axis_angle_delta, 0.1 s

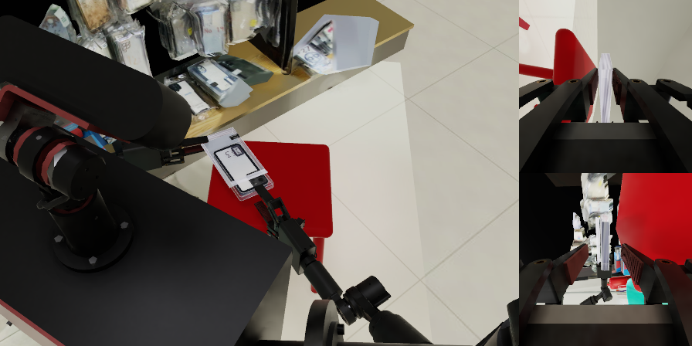R 406 105 468, 49 87 -9, -10 -5 -99, 54. L 489 344 452, 74 -67 -5, 10 4 99, 21. Camera -162 -229 1433, 52 31 -79, 51 -86 0

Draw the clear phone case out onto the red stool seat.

right position: 1.0 1.7 0.0; rotation: 0.16 -0.52 -0.84 0.2; gripper: 5.6
left position: 0.2 -0.1 0.2; rotation: -0.27 -0.95 -0.15 0.2; gripper: 1.4
